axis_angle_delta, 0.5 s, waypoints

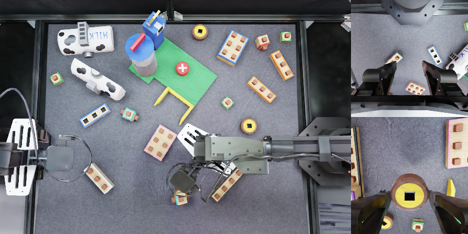R 5 -88 105, 0 -2 -100, 62 78 -2, 51. L -9 304 199, 0 -1 -100, 100 -1 0, 53. Camera 2 -9 844, 12 0 -99, 0 -100 0

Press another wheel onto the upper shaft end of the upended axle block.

right position: -13.7 5.8 1.8; rotation: 0.11 -0.02 0.99 11.3; gripper: 1.1
left position: 0.0 0.0 0.0; rotation: -0.41 0.91 -0.04 0.1; gripper: 5.4
